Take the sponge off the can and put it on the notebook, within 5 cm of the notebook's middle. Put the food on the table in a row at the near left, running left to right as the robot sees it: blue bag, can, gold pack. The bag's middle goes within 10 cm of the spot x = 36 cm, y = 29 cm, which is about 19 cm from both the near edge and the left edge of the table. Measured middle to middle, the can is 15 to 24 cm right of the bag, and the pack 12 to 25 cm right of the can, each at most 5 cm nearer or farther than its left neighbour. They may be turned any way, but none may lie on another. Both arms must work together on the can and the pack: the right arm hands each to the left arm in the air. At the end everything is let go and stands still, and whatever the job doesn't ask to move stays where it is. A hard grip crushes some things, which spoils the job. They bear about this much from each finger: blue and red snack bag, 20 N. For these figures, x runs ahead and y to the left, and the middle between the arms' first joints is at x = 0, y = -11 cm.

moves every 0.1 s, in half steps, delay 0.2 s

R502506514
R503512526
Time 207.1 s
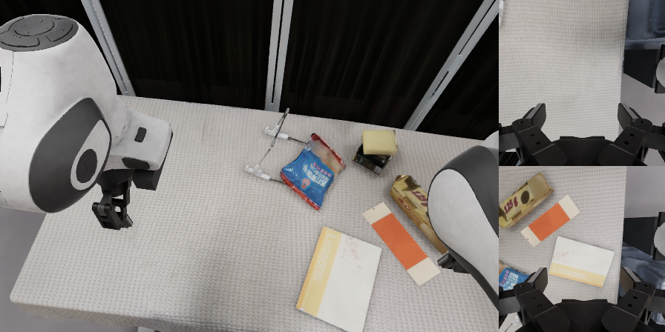C558 R581635300501600498488498401085e568550184 L458635315498600501487501401085e443550197

R507526552
R509540573
R510544575
R511550585492498501500
R512552591492498501500
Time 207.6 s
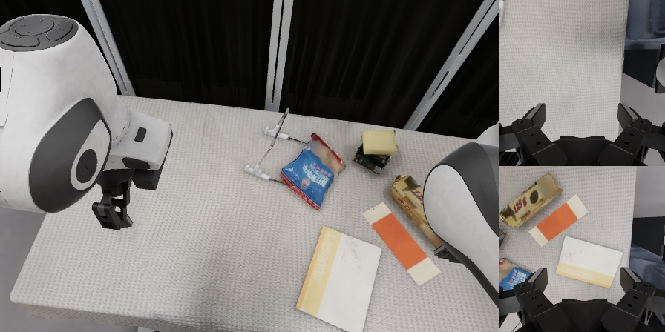C558 R582637307501600502488502401085e569547190 L458635315498600501487501401085e443550197

R514552597494498501500
R512542579494498501500
R512542579494498501500
R513544583
R516546591
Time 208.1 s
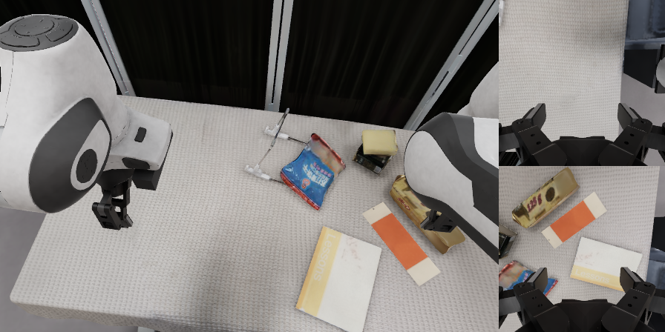C558 R583645321501600500489501401085e571543208 L458635315498600501487501401085e443550197

R514540575
R514544579
R515548583496496501500
R516550593
R516544575
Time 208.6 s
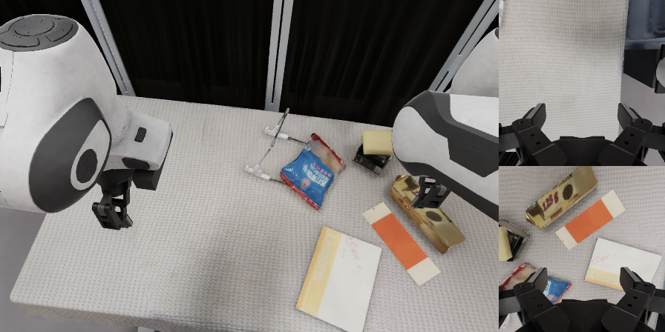C558 R585650334501600500489501401085e573542224 L458635315498600501487501401085e443550197

R516546579
R517548583
R518550592
R516544577498494502500
R518548580498494502500
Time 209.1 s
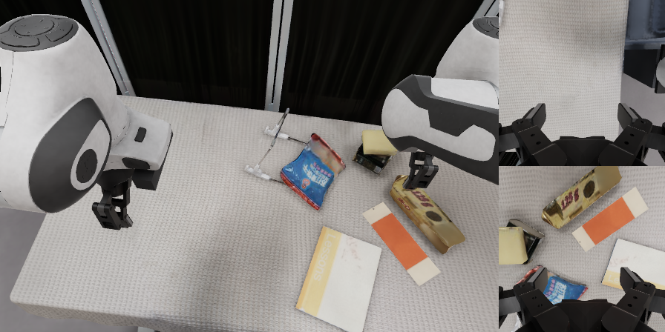C558 R586657347501600500489500401085e574544239 L458635315498600501487501401085e443550197

R519550584
R518552592
R516544577
R514548581
R515550585
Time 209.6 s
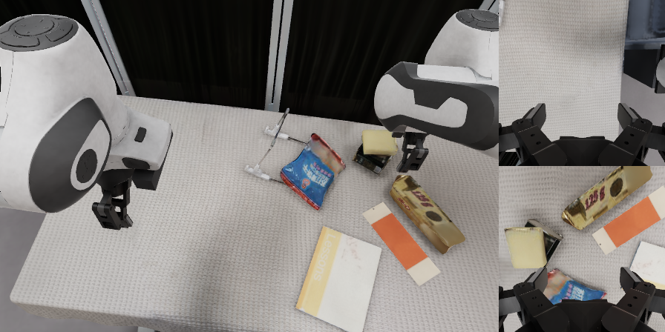C558 R588663361501600501490501401085e576549253 L458635315498600501487501401085e443550197

R516550593
R516544579
R515544573498496502500
R514540563496494502500
R513536555496494502500
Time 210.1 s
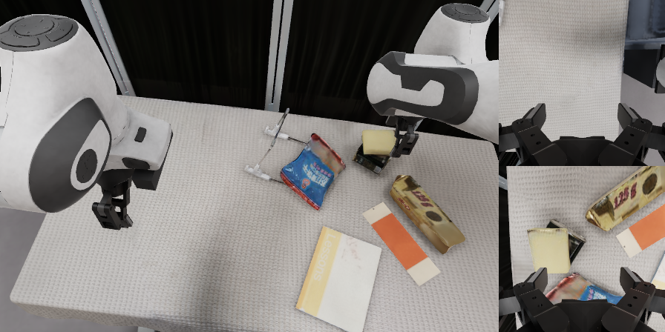C558 R590669374501600501490501401085e577556265 L458635315498600501487501401085e443550197

R512532549496496502500
R509528541
R508524533496496502500
R508522527496496502500
R507520523496496502500
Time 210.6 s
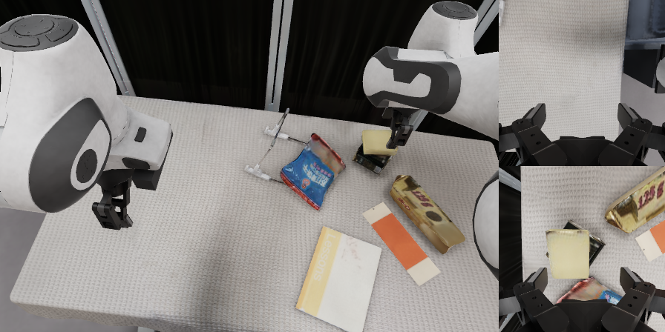C558 R591673382501600502491502400085e578562272 L458635315498600501487501401085e443550197

R507520521494498503500
R509520521494498503500
R509520521496498502500
R508518517
R505518511
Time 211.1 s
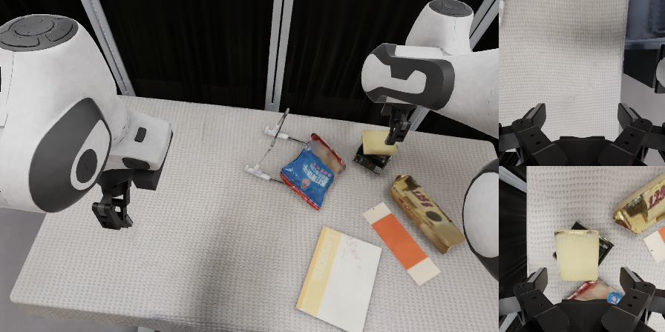C558 R591675386501600502491502400085e578564275 L458635315498600501487501401085e443550197

R505514505496496502500
R504514503496496502500
R504512503496496502500
R504512503496498502500
R504512503
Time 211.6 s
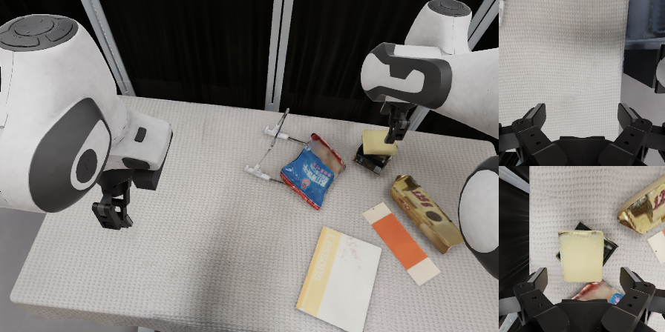C558 R591675386502600502492502400085e578566276 L458635315498600501487501401085e443550197

R502508504
R502504502
hold
hold
R498496498
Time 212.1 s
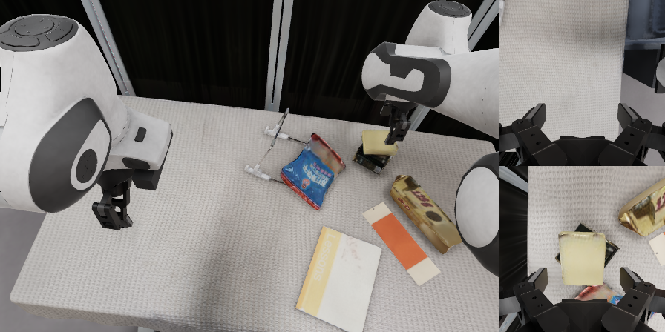C558 R592677387500600500492500400085e579567278 L458635315498600501487501401085e443550197

hold
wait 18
R501506496
R502512498
R502524498
R504536499500502500500
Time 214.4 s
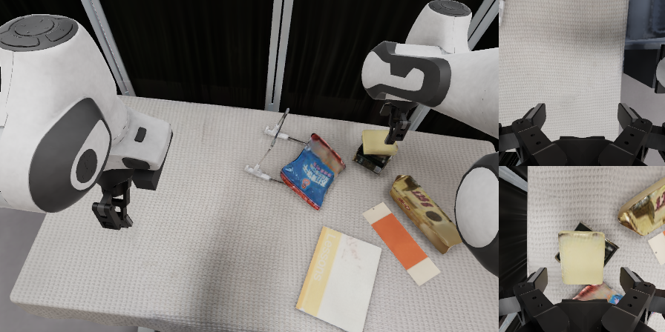C558 R592677386500600500492500400085e579567278 L458635315498600501487501401085e443550197

R504552503
R505564507
R506572513
R506576515
R506568517
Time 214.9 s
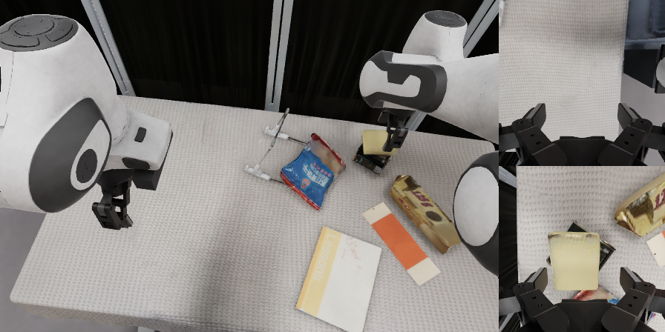C558 R591684384500600498492498400085e579568279 L458635315498600501487501401085e443550197

R506558517
R506542517
R506530517
R504522518
R504516518
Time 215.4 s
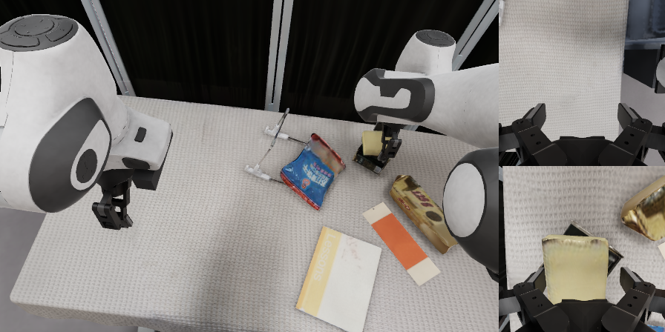C558 R591692384500600498492498400085e579572282 L458635315498600501487501401085e443550197

R504514518504502499460
R504514518504502499460
R504514518504502499463
R506514515504502499479
R506514513502502500487
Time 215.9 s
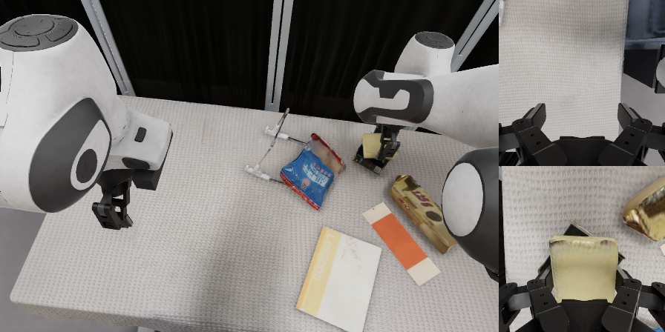C558 R592692385500600499492499400059e579572282 L458635315498600501487501401085e443550197

R504510512502502500487
R504510512502502500487
R503510510
R503510510
R503510510
R503510510
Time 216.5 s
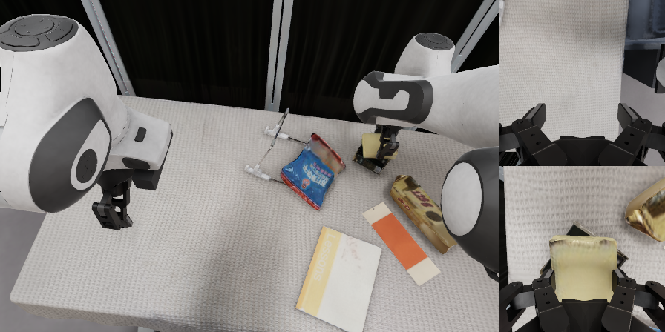C558 R592693385500600500492500400059e579572282 L458635315498600501487501401085e443550197

R503510510
R503510510
R503510508
R503510508
R503510508
R503510508
R503494508
R503478508
R499446496
R494416485
R490408471
R487410459
R487432457
R487458457
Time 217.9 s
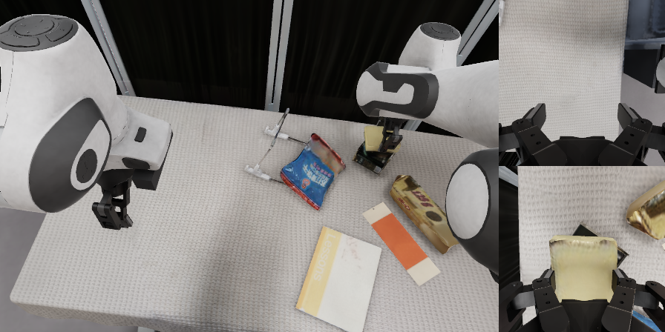C558 R592684387500600502491502400059e579570280 L458635315498600501487501401085e443550197

R487476461
R488486467
R490486471
R491484473
R491482477
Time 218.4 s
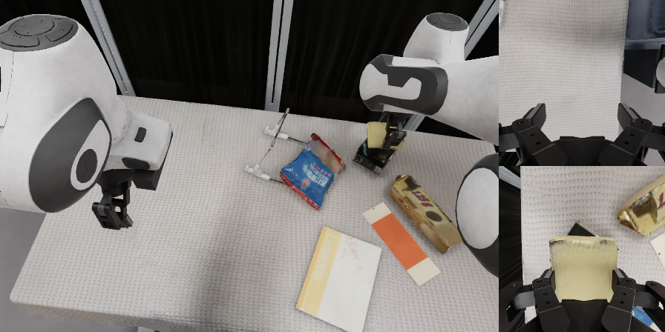C558 R591681385500600502491502400059e578566277 L458635315498600501487501401085e443550197

R494482483
R496488488
R499496494
hold
R502506502
